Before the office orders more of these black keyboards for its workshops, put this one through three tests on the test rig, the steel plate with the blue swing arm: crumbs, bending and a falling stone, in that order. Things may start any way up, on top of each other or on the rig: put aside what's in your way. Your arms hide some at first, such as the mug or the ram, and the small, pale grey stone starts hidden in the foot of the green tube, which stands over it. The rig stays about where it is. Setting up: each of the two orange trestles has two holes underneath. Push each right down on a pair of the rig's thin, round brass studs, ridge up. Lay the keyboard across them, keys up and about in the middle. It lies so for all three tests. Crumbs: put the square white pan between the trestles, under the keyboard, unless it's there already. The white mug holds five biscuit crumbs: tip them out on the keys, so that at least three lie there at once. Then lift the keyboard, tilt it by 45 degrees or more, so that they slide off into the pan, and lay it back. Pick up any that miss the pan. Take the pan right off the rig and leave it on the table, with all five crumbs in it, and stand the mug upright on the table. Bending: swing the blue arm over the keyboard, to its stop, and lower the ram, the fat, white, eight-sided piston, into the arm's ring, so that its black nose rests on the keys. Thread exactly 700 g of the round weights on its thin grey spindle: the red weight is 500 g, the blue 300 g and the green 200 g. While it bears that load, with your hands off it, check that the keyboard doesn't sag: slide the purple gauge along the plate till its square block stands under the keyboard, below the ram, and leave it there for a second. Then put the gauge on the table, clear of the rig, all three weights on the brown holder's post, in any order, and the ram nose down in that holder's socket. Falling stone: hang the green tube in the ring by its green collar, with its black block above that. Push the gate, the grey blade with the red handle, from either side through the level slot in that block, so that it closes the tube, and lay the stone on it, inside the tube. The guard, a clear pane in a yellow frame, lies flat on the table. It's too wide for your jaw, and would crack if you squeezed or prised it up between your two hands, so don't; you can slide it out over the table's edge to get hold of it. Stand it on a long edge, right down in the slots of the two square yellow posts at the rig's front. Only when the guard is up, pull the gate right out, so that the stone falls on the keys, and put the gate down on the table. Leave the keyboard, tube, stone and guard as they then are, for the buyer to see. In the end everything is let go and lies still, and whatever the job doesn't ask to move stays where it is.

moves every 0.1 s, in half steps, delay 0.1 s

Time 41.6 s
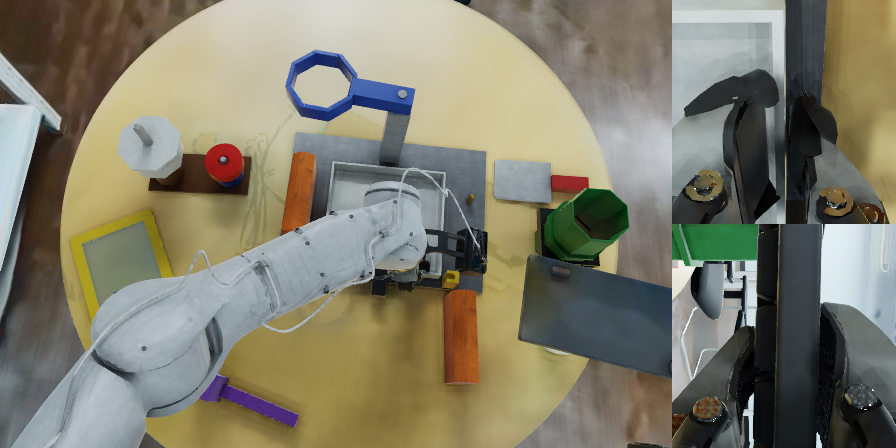C572 R617687267455501589500400501022e615639154 L536725301526597498490500400004e458638261

L498502498
hold
L498502498
L498502498
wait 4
L498500500500500502520
L498500502500500502520
L502500502500500500516
hold
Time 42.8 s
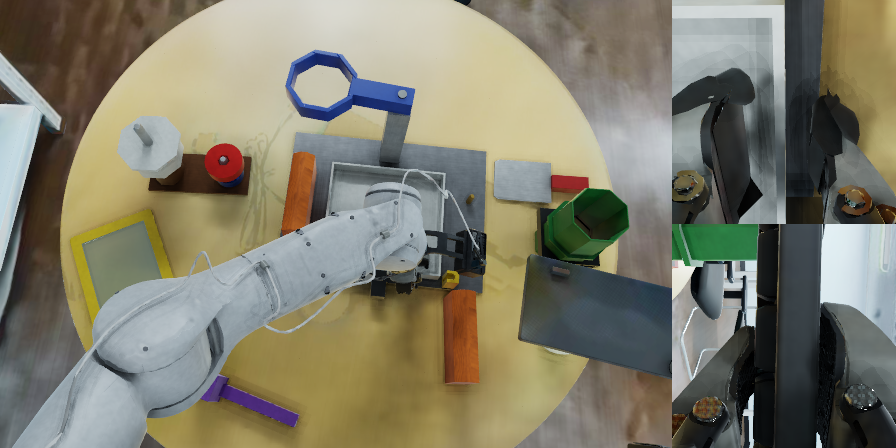C572 R617687267455501589500400501022e615639154 L535726300525597497490500401021e458638261

hold
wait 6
L498470500
L498440500
L500444504
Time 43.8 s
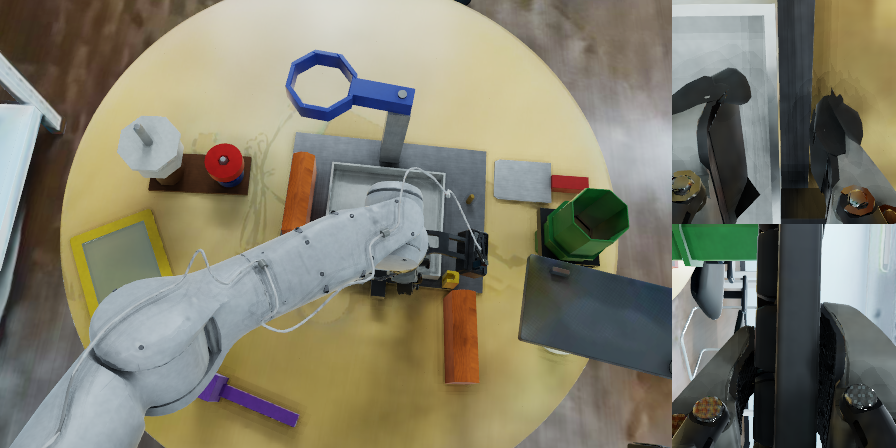C572 R617687267455501589500400501022e615639154 L535723300524597497489499401022e457637262

L498444504500498496500
L492436503
L493446507
L484466504497486488500
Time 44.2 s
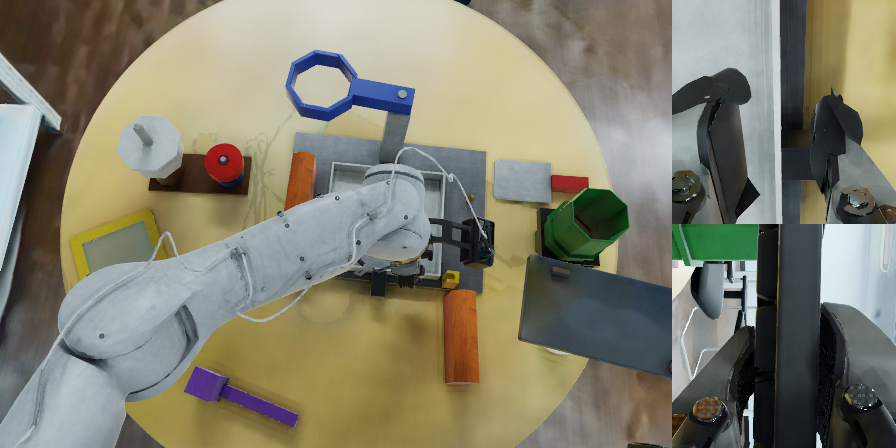C572 R617687267455501589500400501022e615639154 L535710300526596497490499401022e448635265

L470478499492474481500
L458486500490470477500
L461488494488470477500
L461490494488470477505
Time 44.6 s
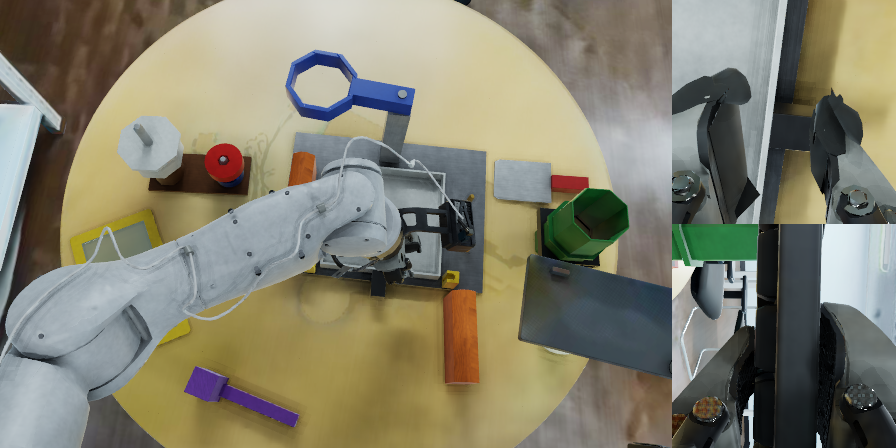C572 R617687267455501589500400501022e615639154 L529706300539592497506495400022e437637264

L461488496490470477505
L461490496490470477505
L461490496488470477500
L459490496488470477500
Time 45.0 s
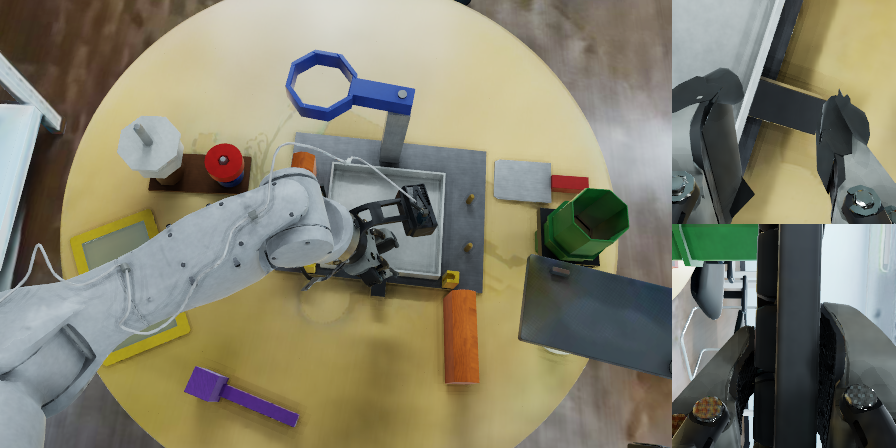C572 R617687267455501589500400501022e615639154 L523703300554584501525484405028e422642259

L460490498490470477500
L459490496490472477500e441524447
L459492494488472479500e445522445
L459490496488470477506
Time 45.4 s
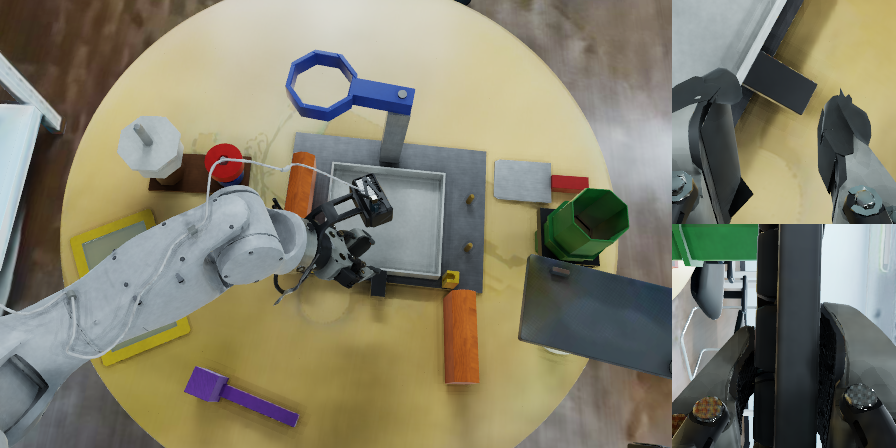C572 R617687267455501589500400501022e615639154 L515701299567574507540472413029e409645250

L458490498488470477506
R471496511500504500490 L461494496490472481505
R444494521500506500490 L465496495491476485500
R432490521500504502490 L471496495493480487500
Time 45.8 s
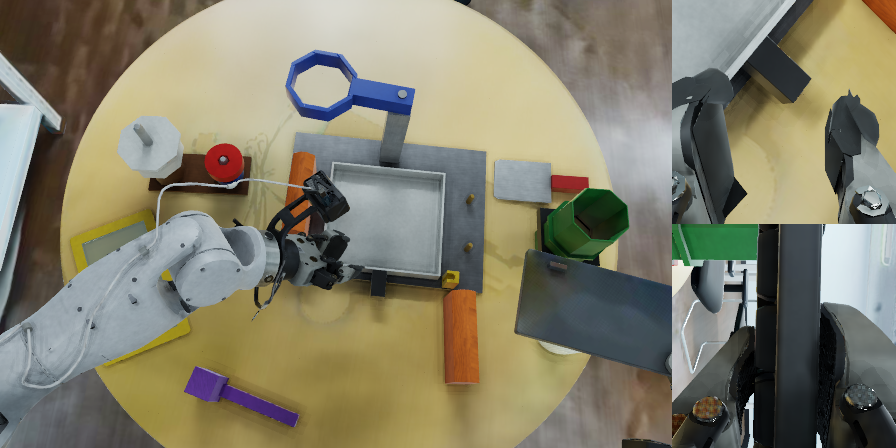C572 R612686269458501591499400501022e614639152 L508698299576563516552457426035e399647240

R432490521500506502490 L472494499493480487500
R428492523500506502490 L472494497491480485500
R430490521500504502490 L470494499493480485500
R432490523500504502490 L470496499493480487500
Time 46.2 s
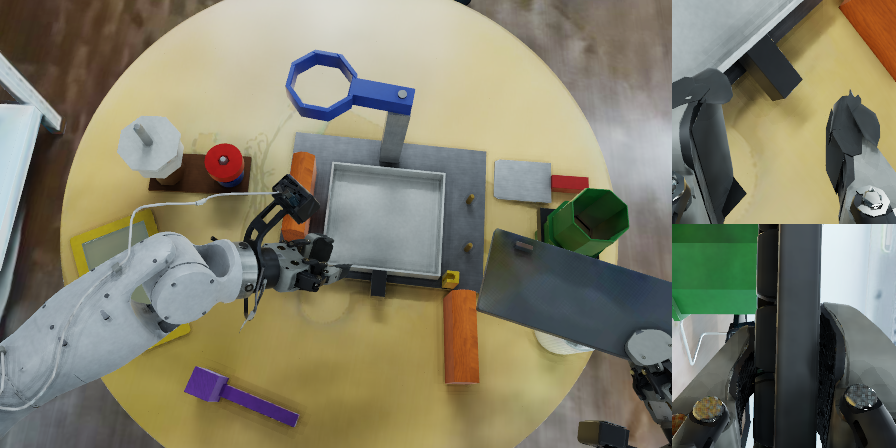C572 R601685273462501592500400501022e612640150 L504696299579556523556449434035e394647234

R430488525502506500490 L470496497493480487500
R430488523502506500490 L472496497493480487500
R430486523502504502490 L470496497491480487506
R428486525502504502490 L470496497491480485506
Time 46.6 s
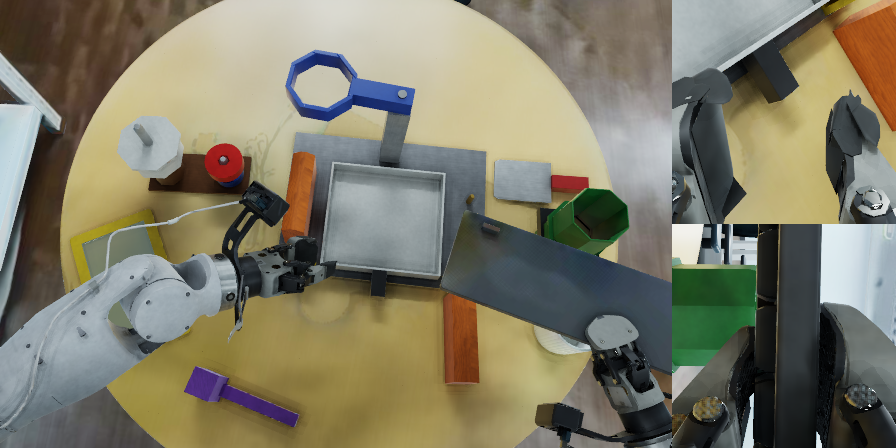C572 R587684278467502594499400501022e609644149 L498694299581548533558438447037e389646227

R432486525502504502490 L470496499493480487500
R432486525502506502490 L472496497493480487500
R428486525502506502490 L472494497493480485500
R430486523502504502490 L472498497493482487500
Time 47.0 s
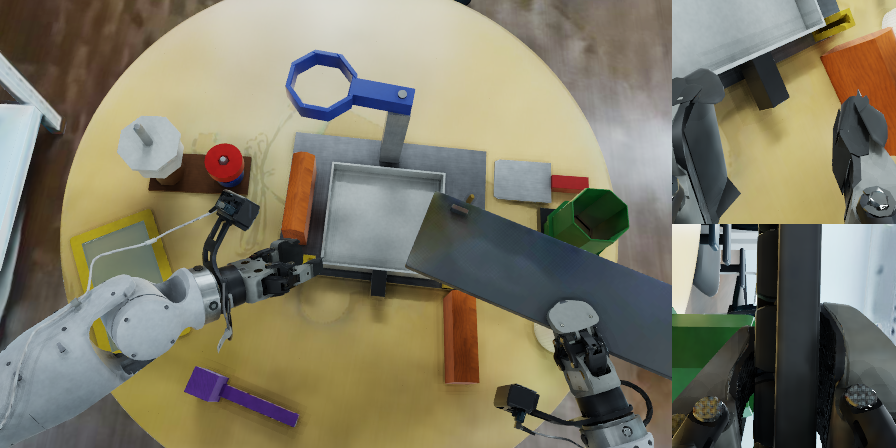C572 R575682283471502596499400501022e605650150 L494693299581542541558431457040e386645221

R430488525502506502490 L471496495493482487500
R428492527502506500490 L472494497493480485500
R428492525502504502490 L472496497493480487500
R432496525502506502490 L471496495491480487505
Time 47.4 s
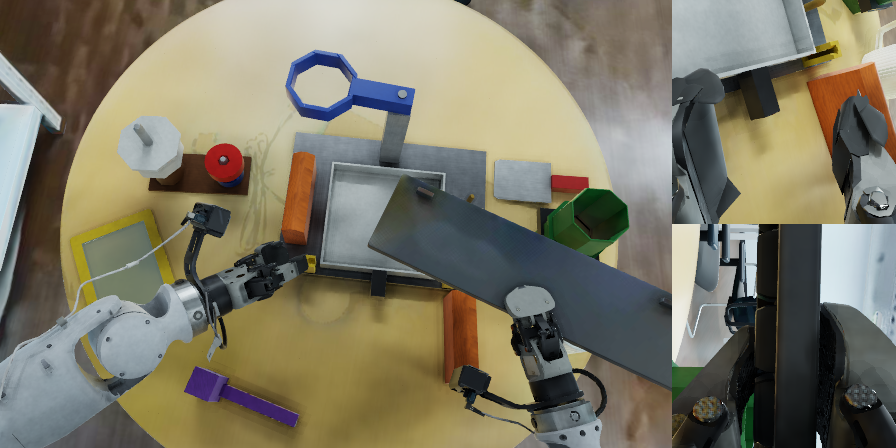C572 R562682288475502597499400502022e598658153 L488691299579535550555423468040e383644215

R430500525502506502490e471536533 L471494495491480485505
R430504525502504502490e480530538 L474496497493482487500e495500464
R432510525502504500490 L474496497493482487500e497502464
R428514525500506500490 L472492497493480485500
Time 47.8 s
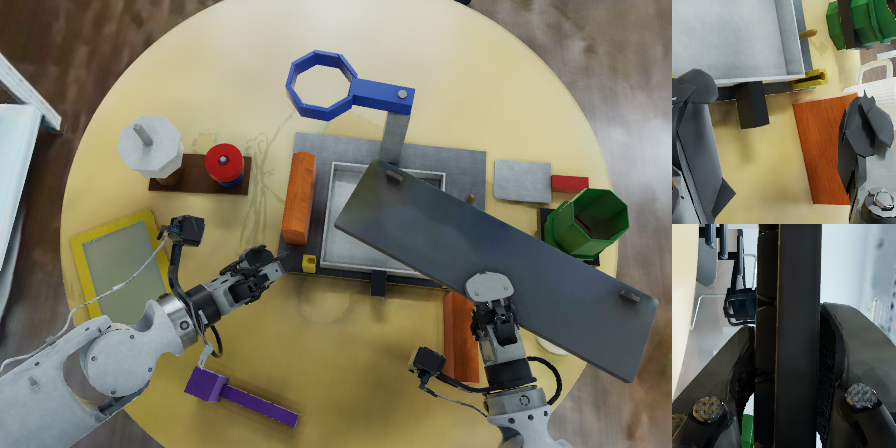C572 R550683293480501598499400501022e592664159 L483690298575530559550416480045e382643210

R432514523 L474494497493480485500
R434516522502504502490e483524552 L474494497493480485500
R434520524502506500490e488522561 L473494495493480485500
R430520523502504498490 L475494494493482487500
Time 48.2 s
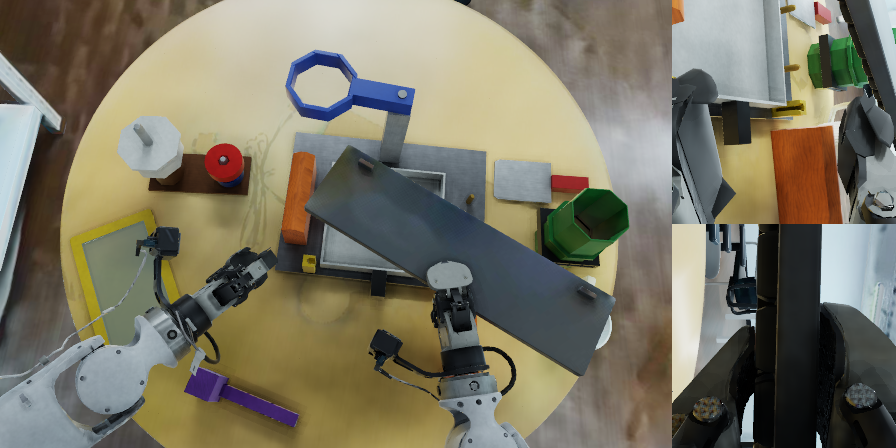C572 R536687298485501599500400501022e583671168 L477688298567525570541409492045e381642203

R430520523502504500490 L476494496493482485506
R430522525500504500490e465520556 L474492497493480485506
R434520522500504500490e476514563 L476494496493482485500
R436520522502504500490 L474492497493482485500
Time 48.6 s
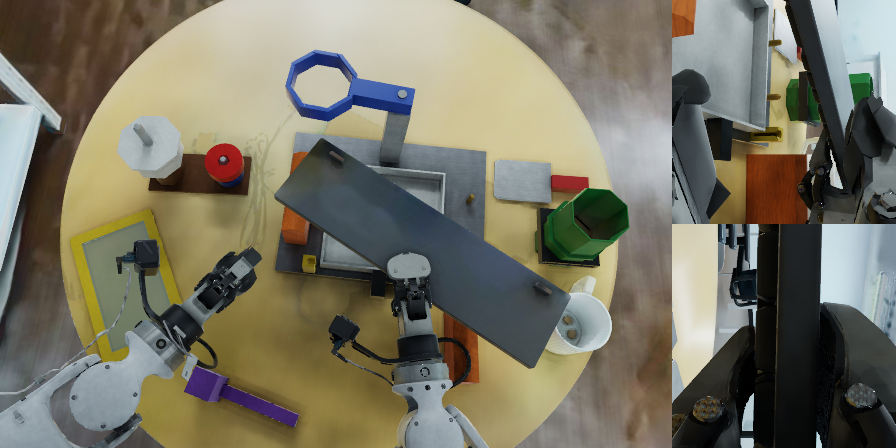C572 R525692302489502599500400502022e577675176 L472687298561522576533406501050e381642199

R438522520 L472492497493480485500
R445522517502502500490e473506551 L478494496493482487500
R469512511e501500548 L488496497495490492500
R482514506 L484494498495488490500
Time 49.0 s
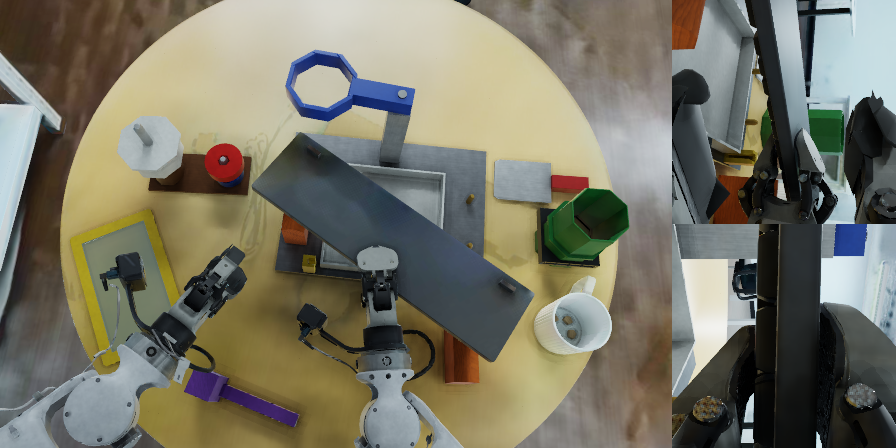C572 R515697306492501600501400501022e571676186 L468685298553520582522403509050e381642194

R490520501 L478492498495484486500
R494528499e511496529 L480494496495484486500
R492518499e518494536 L486496497495488492500
R492504501 L486496497495490492505
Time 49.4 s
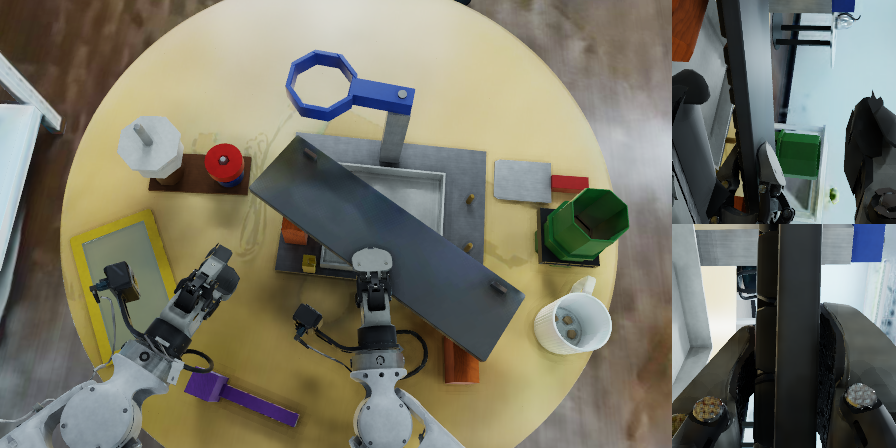C572 R515701306492501600501400501022e573676191 L464684298546519587513402514050e382642191

R494496501 L486496499495490492505
R496496498e516494525 L486496499495490492500e508506479
R496498500e519492530 L486496497497490492500e510506479
R492494501 L486498497495490490500
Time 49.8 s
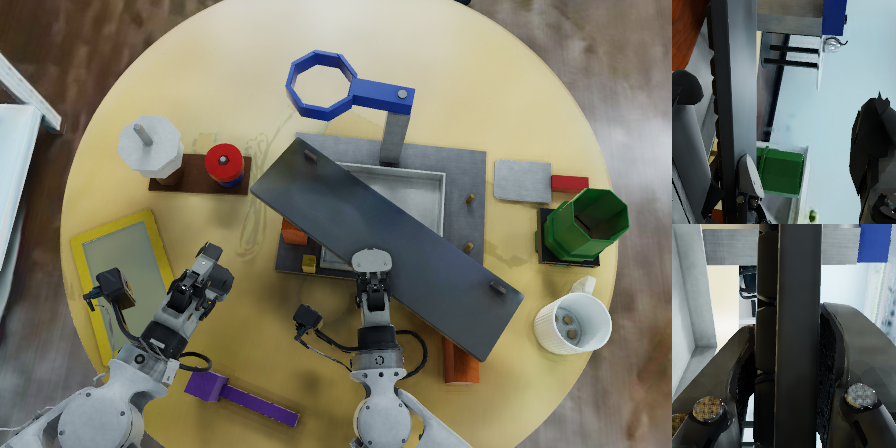C572 R514701306492500600500400500022e575675194 L461683297541519589507402518054e383642189

R498498500 L488498499495492492500
L494496499
Re512494519
Re512494519
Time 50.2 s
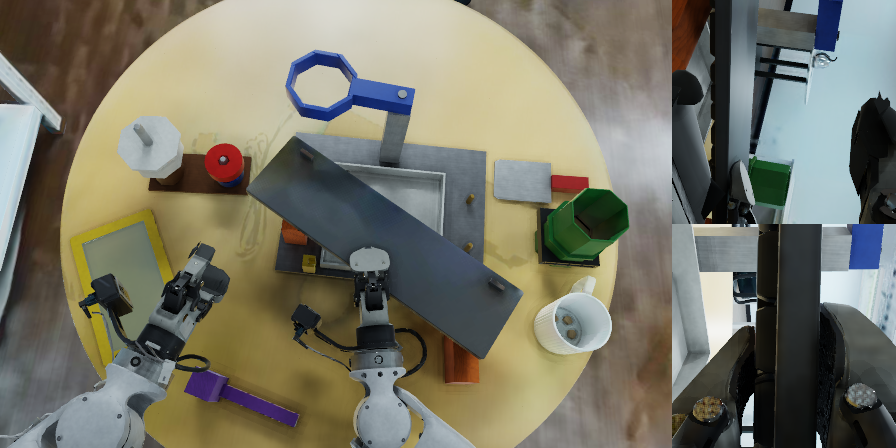C572 R514701306492500600500400500022e576675196 L460683297538519590503402520054e383642187

hold
hold
hold
hold
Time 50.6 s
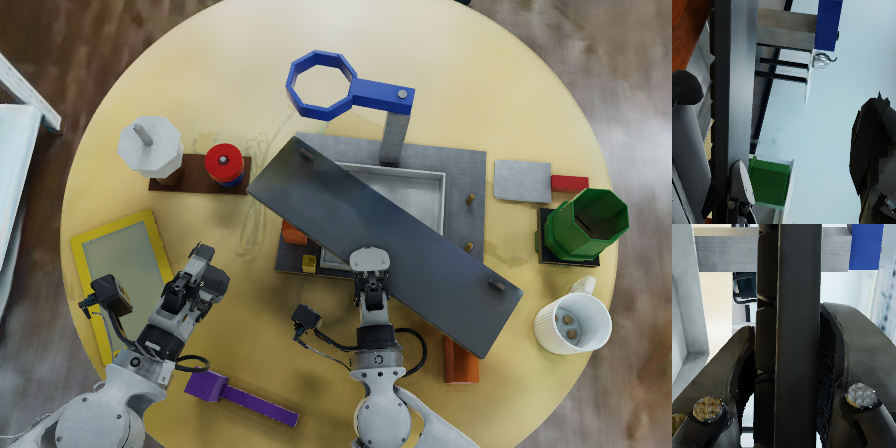C572 R514701306491500600500400500022e577674197 L459683297538519590503402520054e383642187

hold
hold
hold
hold
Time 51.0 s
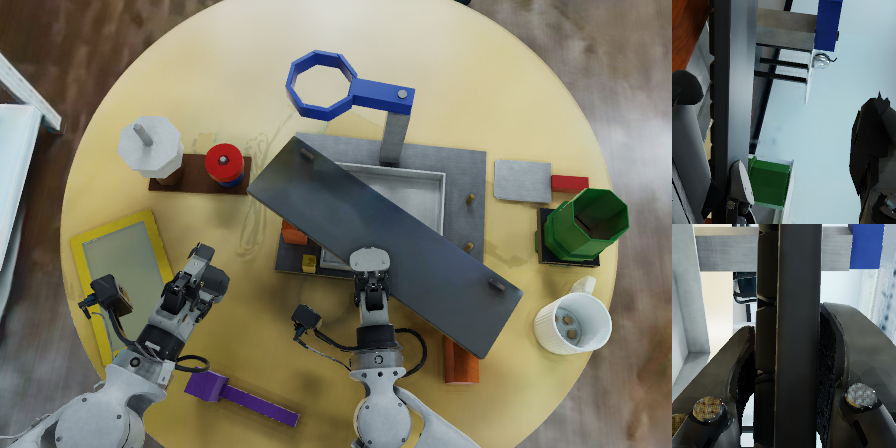C572 R514701306491500600500400500022e577674198 L459683297538519590503402520054e383642187

R498500498504500498490
R496502496508500495490
R496510496504500496490
R498512498e506492525
R500510500e511490531
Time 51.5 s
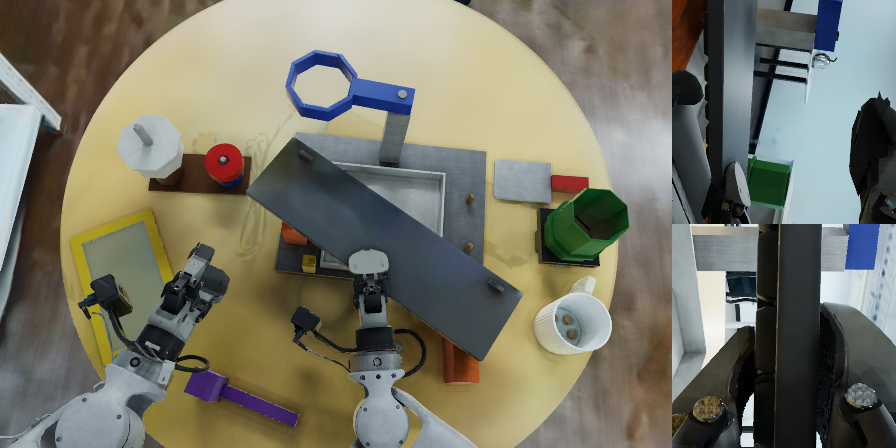C572 R513702305492498600498400498022e576674198 L459683297538519590503402520054e383642187

R498508502
R500512502
R500512500
R498512500
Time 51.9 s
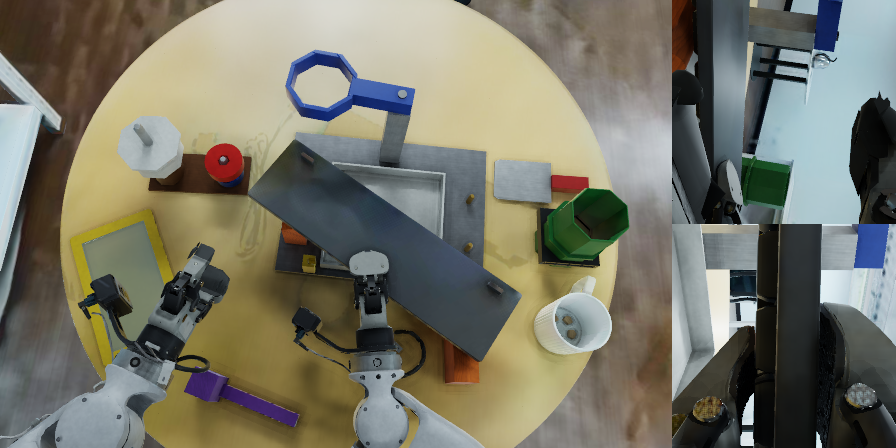C572 R514704306492498600498400498022e577673202 L459683297538519590503402520054e383642187

R498514500e500494522
R496514498e502492524
R496512496
R498512496
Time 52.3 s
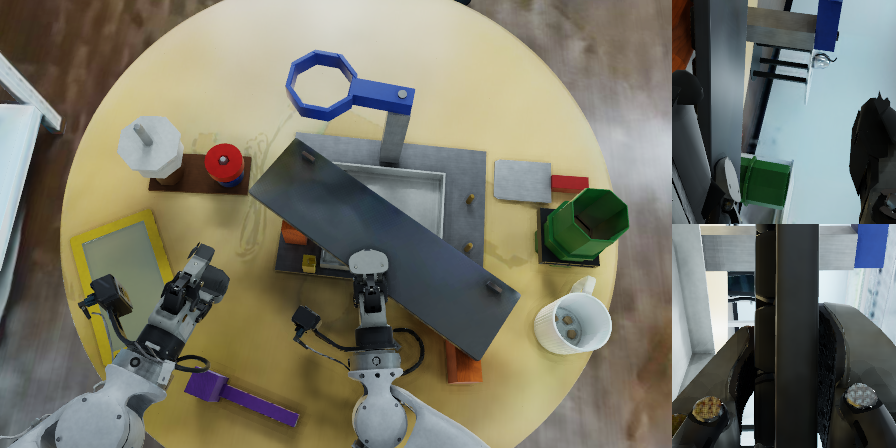C572 R513705306492496600498400496022e577672205 L459683297538519590503402520054e383642187

R500512496
R499512494
R499512494
R497512494
R498512496
R500500500500500500490
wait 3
R500502500500500500531
R500502500500500500531
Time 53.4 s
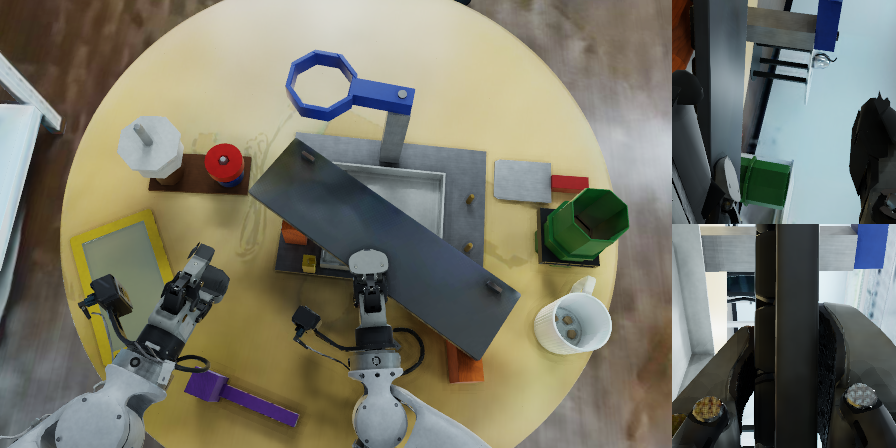C572 R513705306492496600498400496025e577672205 L459683297538519590503402520054e383642187

R500502500500500500526
R502502500500500500507
hold
hold
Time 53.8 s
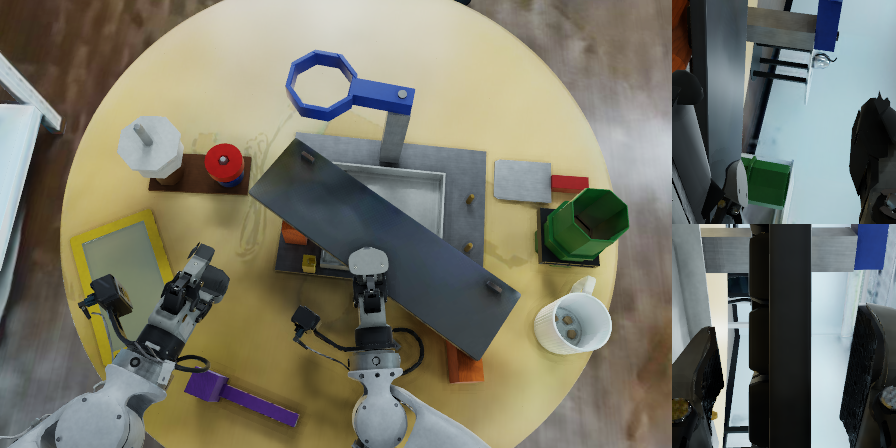C572 R513705306492496600499400496051e578672205 L459683297538519590503402520054e383642187

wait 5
R505500473498494502500
R509498445497488506500
R511502429495486507500
R511500429495486509500
R513498428495486511500
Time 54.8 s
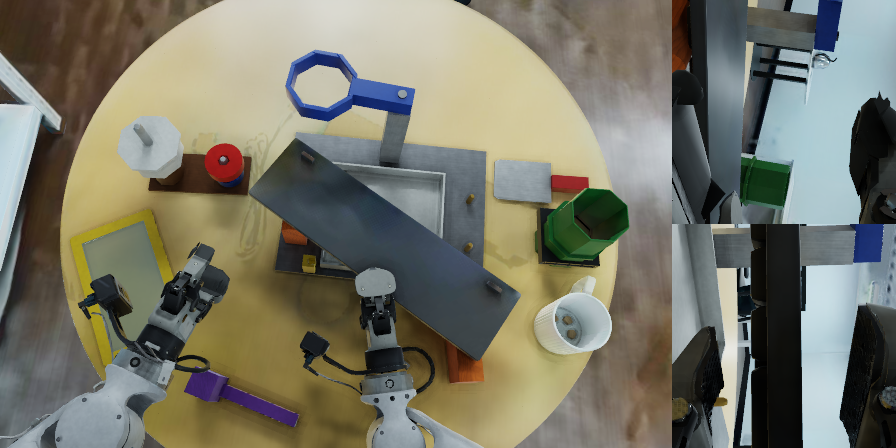C572 R516704295483498599503400498051e587670199 L459683297538519590503402520054e383642187

R515496426493486511500e560476472
R528486433492496517500e556474473
R537474442490504521500
R530474457490504519500
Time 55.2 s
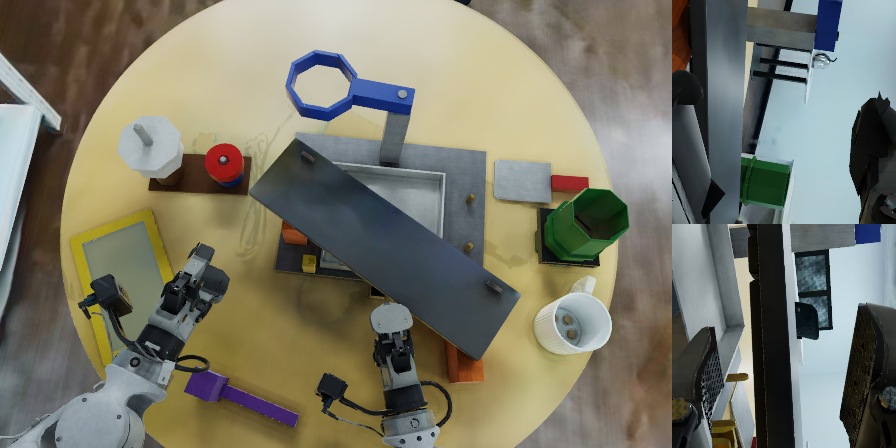C572 R521702282480501598515401504051e598666193 L459683297538519590503402520054e383642187

R534474457490506523500
R542470454489510527500
R533476463490508519500
R537476470490508521500
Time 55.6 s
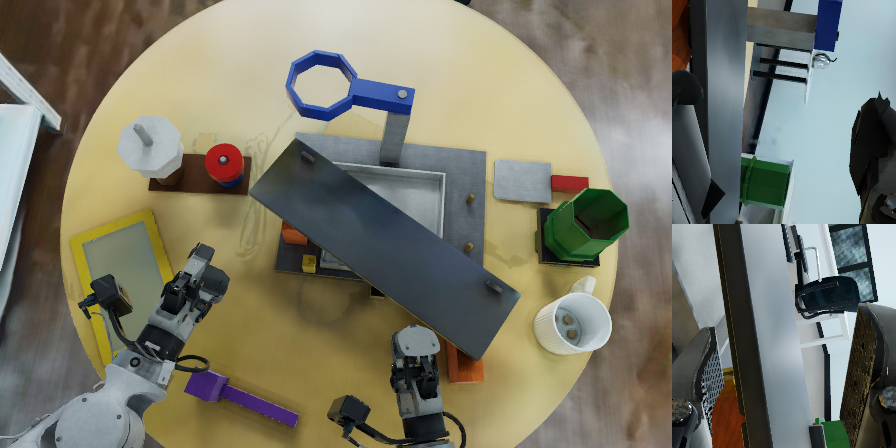C572 R527698274484505599529405509051e604661188 L459683297538519590503402520054e383643187

R549474469489510529500
R550478473489510527505 L530508499504502500500
R540484480490508523505 L558514498506504501500
R537484486492508521500e521476470 L572518497506504499500
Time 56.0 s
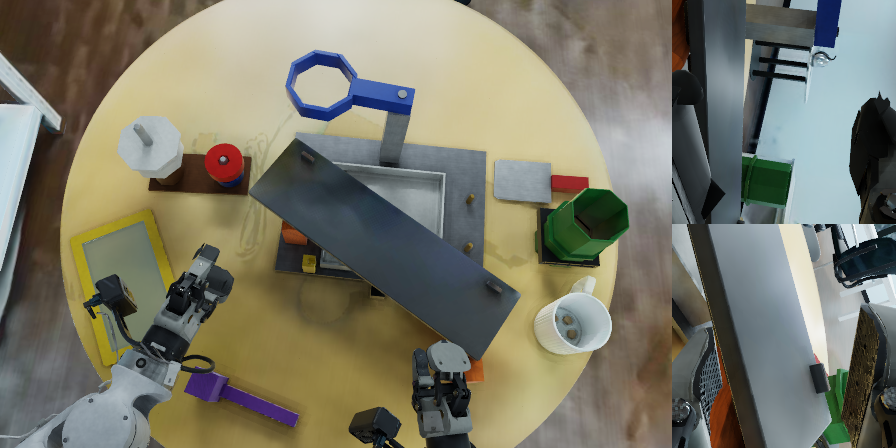C572 R536694269489510599546412514054e611656183 L463683297539518590503402518054e385645187

R537486490492508521500e519476470 L572518499506504499500
R541490490490510523500 L574520497506504499500
R539490492490508521500 L574520497508504499500
R538490494492508521508 L574520497506506499500
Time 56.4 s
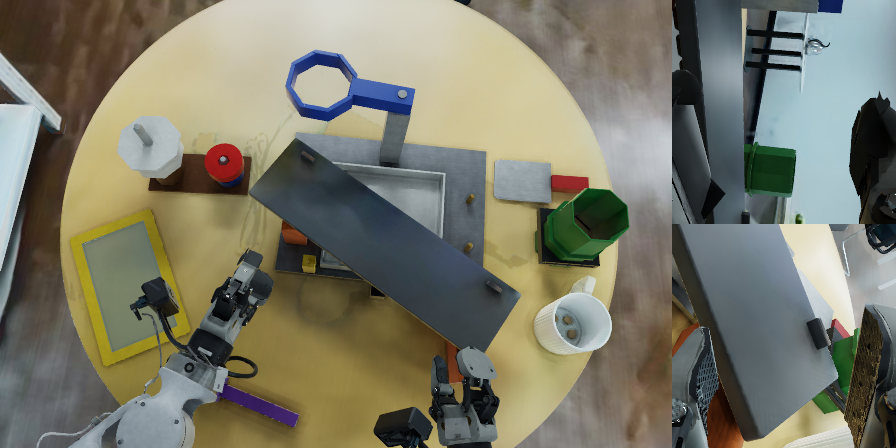C572 R544692266493516599560422517055e615650179 L477687296541513590504401512054e395655188

R538490498492508521508e520470480 L574520499506506499500
R536490499492508521505e518470474 L572518499508506499500e559538504
R540492498492508521500 L570526497506504499500e561536504
R540492498492508521500 L568536497506504499500
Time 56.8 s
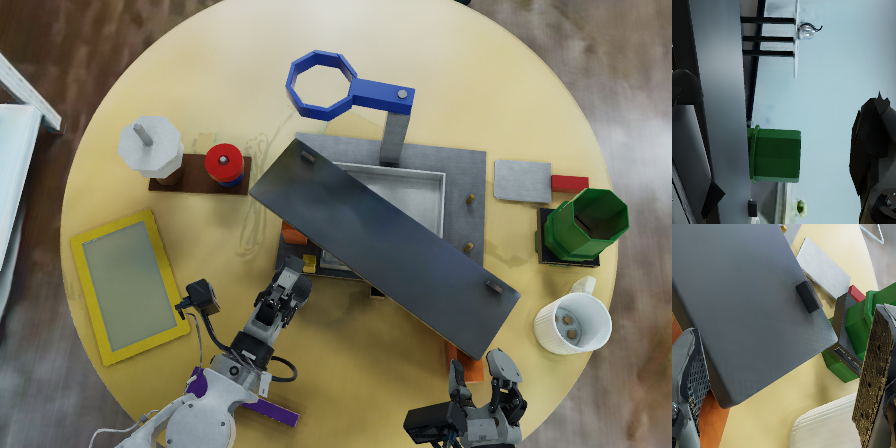C572 R551691266495521598573434518063e620644176 L491691296544508589504400507054e405662190

R538490500492508519500 L564538498506504499500
R538488502492508521507e516464478 L556546499504504500500
R538490502492508521507 L552554497504504500500
R538492502492508521505 L550558497504504502500
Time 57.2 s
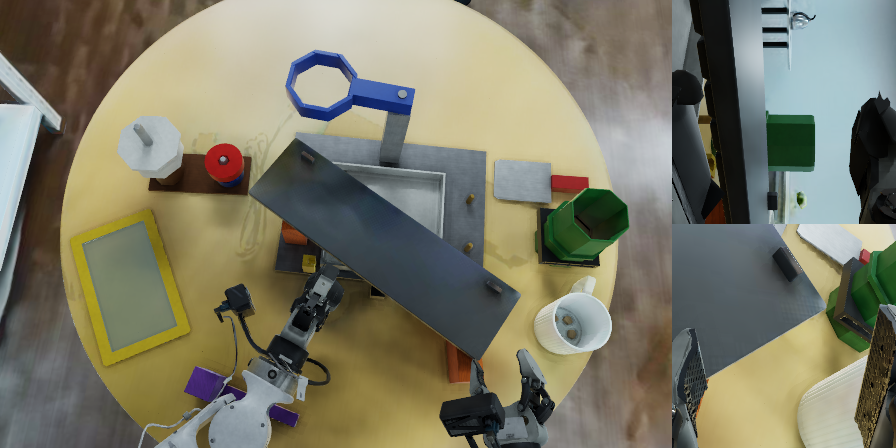C572 R559690266497527596583447517067e624636174 L503699295547504588503400503054e415667193

R545488510490508525500 L530536499
R556486515489510529500 L512512501
R561480524489512529505
R559480530489512529505
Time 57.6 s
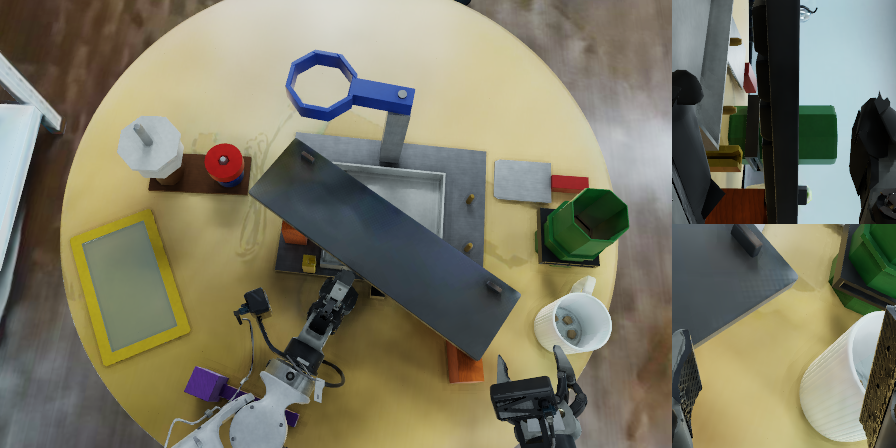C572 R569689268498535594593466514070e628625174 L507705295548504588504400502054e420669195

R554476539491510527500
R546478540492508523500
R538478537494506519500
R522486522499504508500
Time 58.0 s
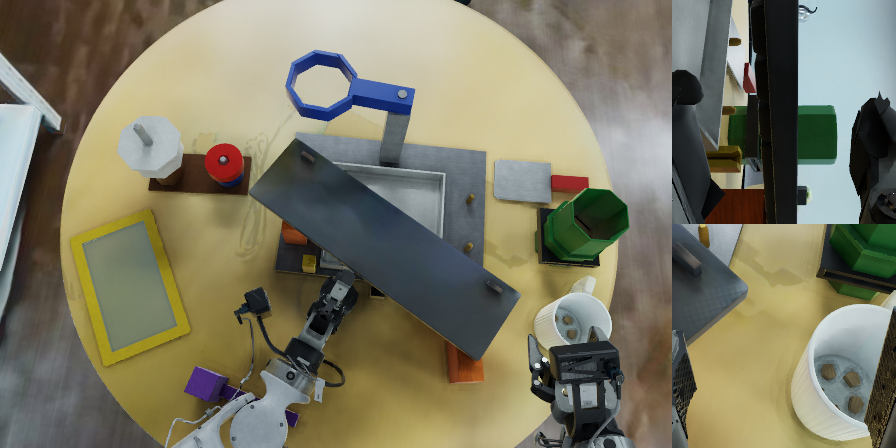C572 R580686275497543590599488509074e631613176 L508705295548504588504400502054e420669195

R518488518501502506500
R516492519497502510500
R522490520497504508500
R518490516499504506500
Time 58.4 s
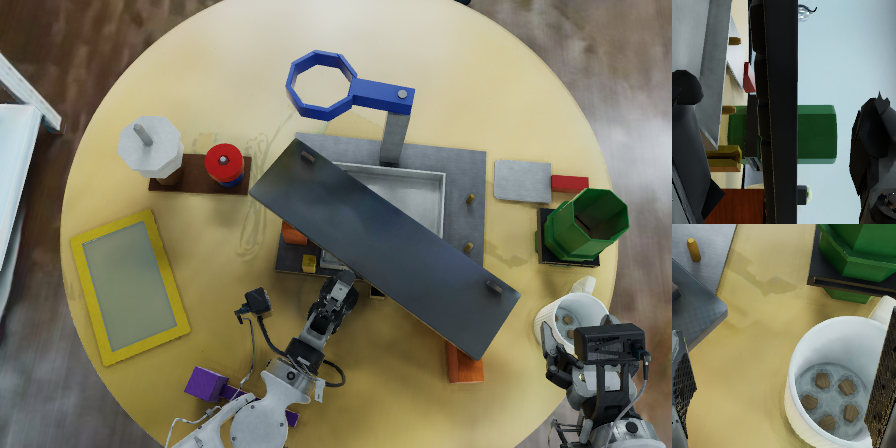C572 R583685277496545589600494507074e631609177 L508705295548504588504400502055e420669195

R513492515498502504500
R511492513498500504500
R511492513499502506500
R511494511
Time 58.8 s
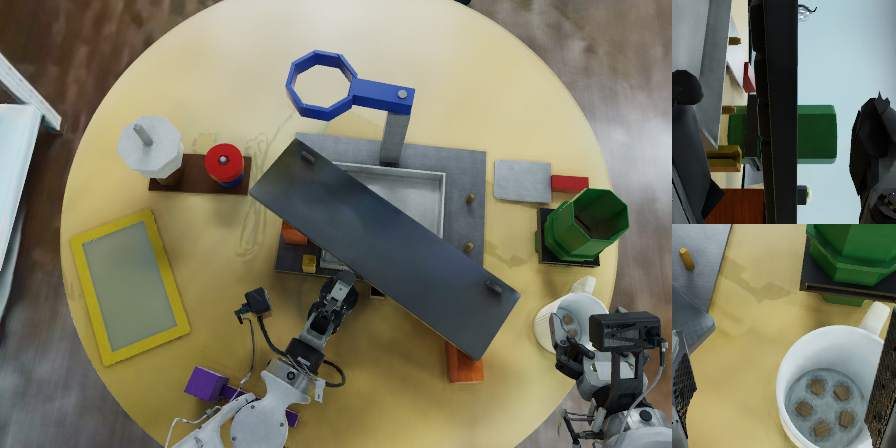C572 R586684280496546588600498506074e631607177 L508705295548504588504400502055e420669195

R509492511500502504500
R505496508
R503496506
R498496502
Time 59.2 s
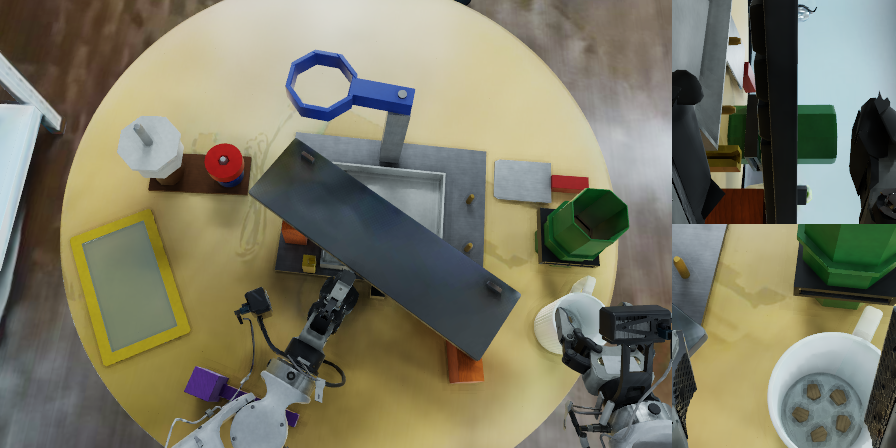C572 R588684281496547588600500504074e631606177 L508705295548503588504400502055e420669195

R498496502
R498496502
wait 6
L514502519500496500500
L528504536
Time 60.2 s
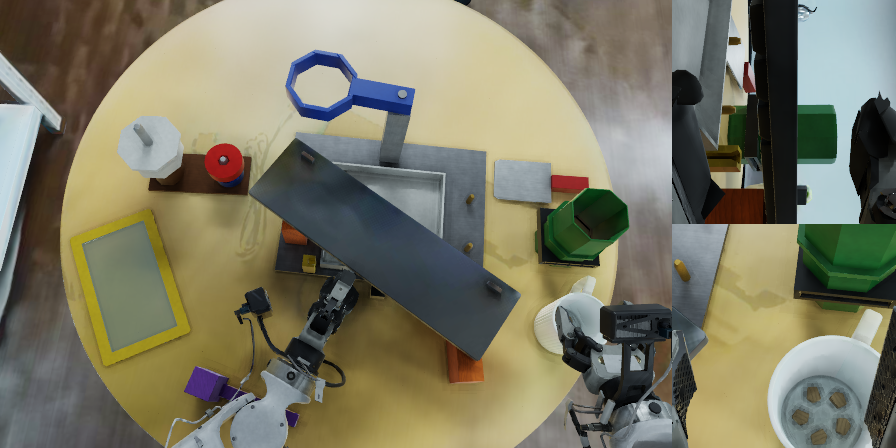C572 R587683281496546588600500504074e631606177 L508705296547504588504400502055e422670196

L525500530500496500500
L519502526
L518504524500496500500
L518502524
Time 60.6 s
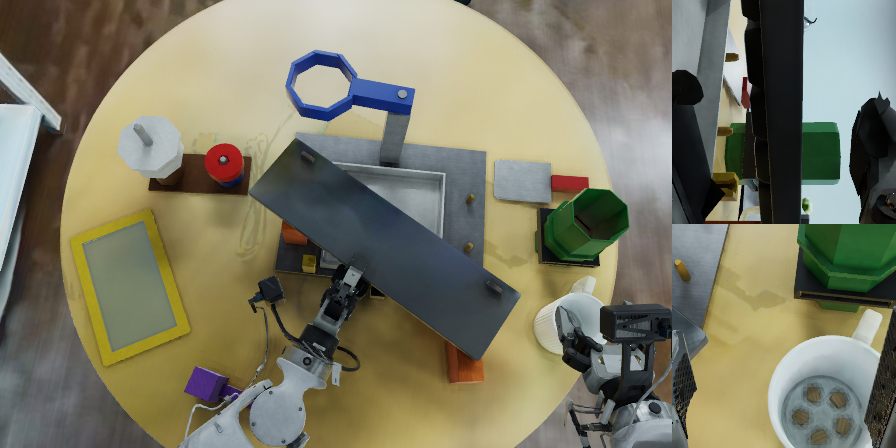C572 R587683281496546588600500504074e631606177 L513705302545503589504400502055e428671199

L511502515500496500500
L507502513
L509502513
L509502513
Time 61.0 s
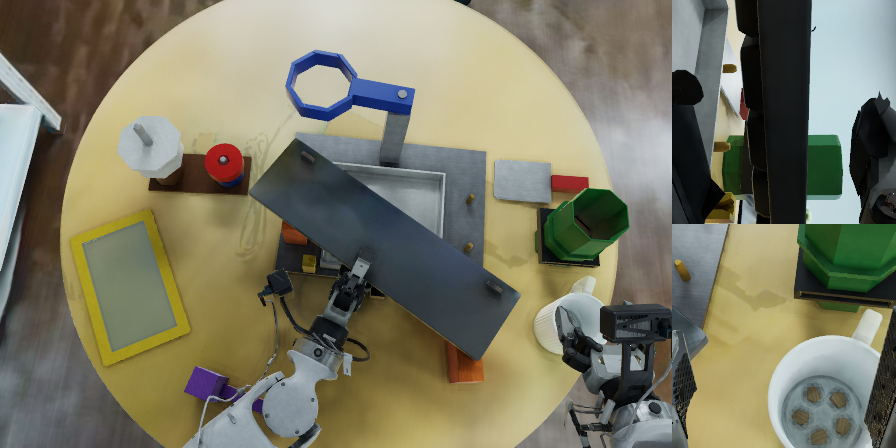C572 R587683281496546588600500504074e631606177 L516705305543503590504400501055e432672202

L509502513500498500500
L507502513
L507500511500498500500
L503500508500498500460
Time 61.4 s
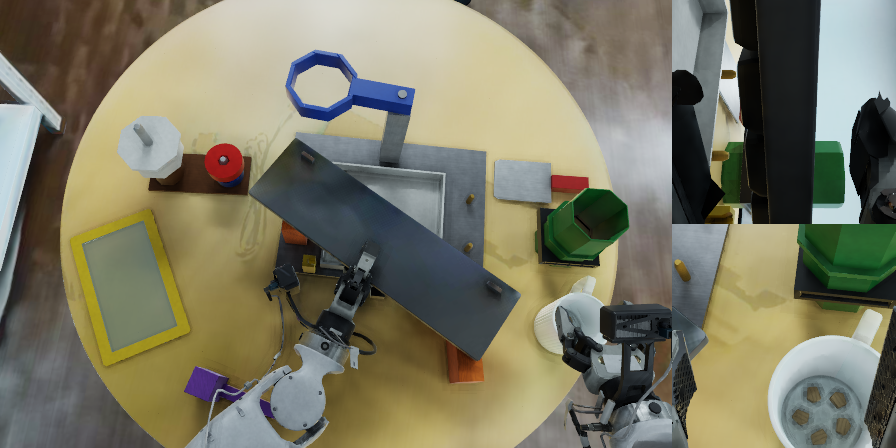C572 R587683281496546588600500504074e631606177 L517706307542503591504400502055e434672203

L498500504498498500460
L496502502498498500460
L496504500500500500477
L496506498500500502479
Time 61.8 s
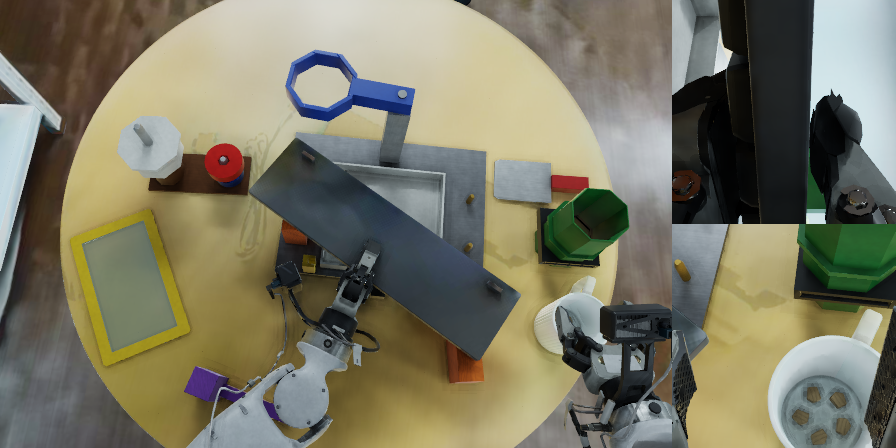C572 R587683281496546588600500504074e631606177 L518705308542502591503400501022e435672204

L496506500498500502479
L498506500498500502479
L496506498
L496506498
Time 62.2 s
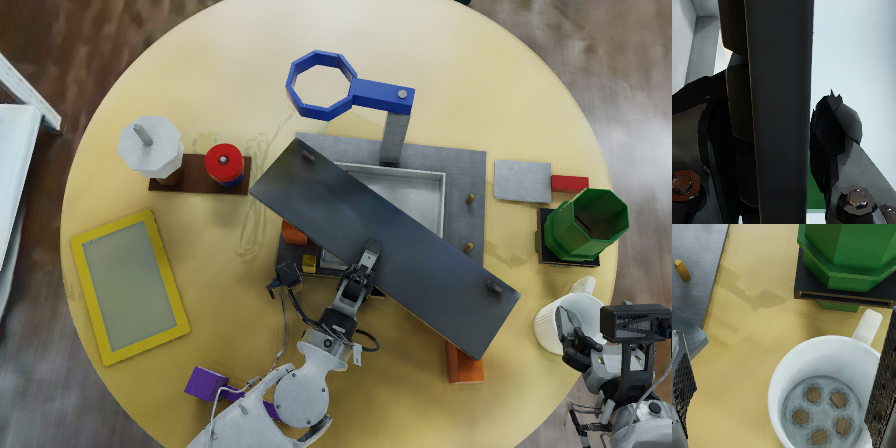C572 R587683281496546588600500504074e631606177 L518705308542503591503400501022e434672203

L498506498
L498506500
L498506500
L498504498
L498504498
L498506500
L498488500
L498468500
L498454500
L502442500
L506450501503500494490
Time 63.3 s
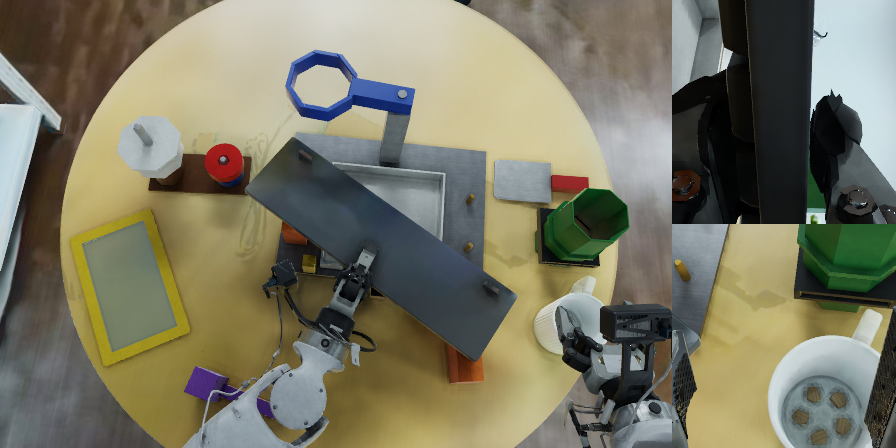C572 R587683281496546588600500504074e631606177 L517701307542507591507400504022e432672202

L506468503505500493490
L504482504
L504480504
L506476503
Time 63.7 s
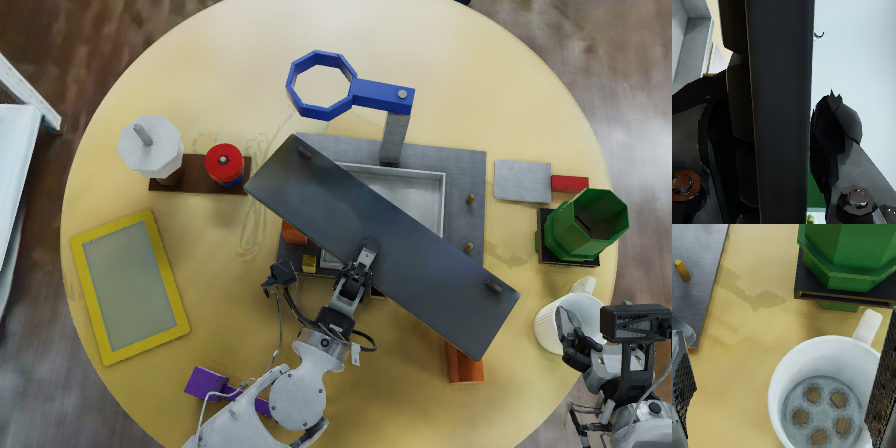C572 R587683281496546588600500504074e631606177 L517700307542506591506400504022e431672202

L506476503
L504484504
L504490502
L502494502
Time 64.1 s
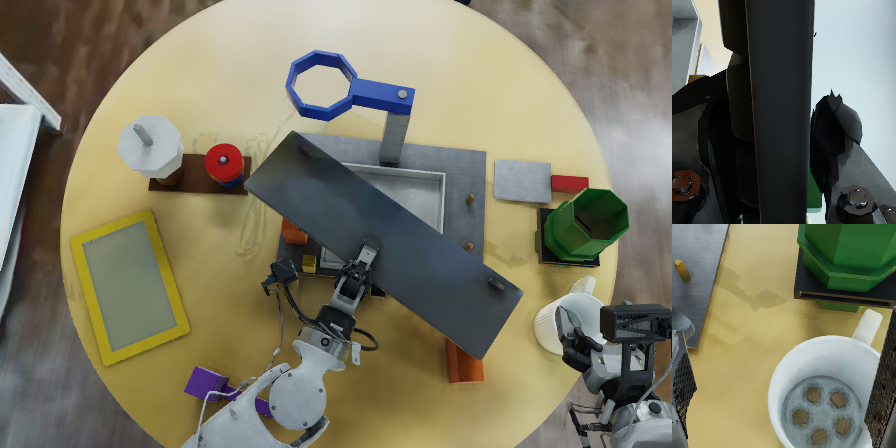C572 R587683281496546588600500504074e631606177 L517698307542504591504400502022e432672202

L502496500
hold
hold
hold
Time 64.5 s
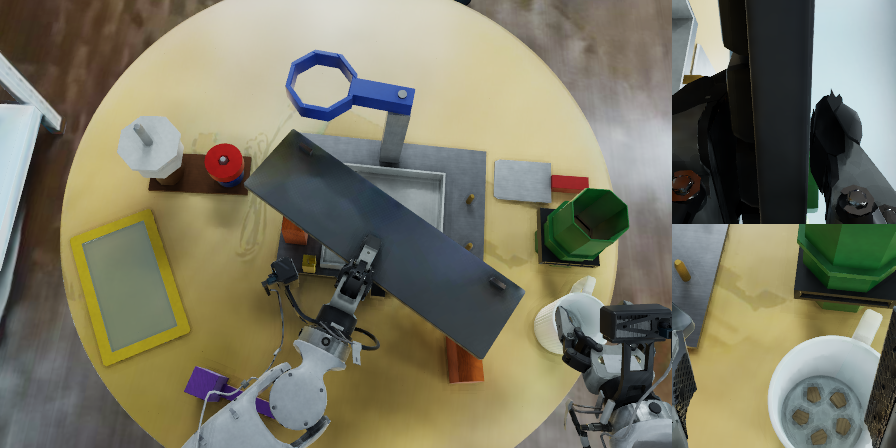C572 R587683281496546588600500504074e631606177 L517697307542503591504400502022e430672201

hold
L473488493500496500490
L448476485500494500490
L451484487
L448486485498494502490
L440480482498494500490
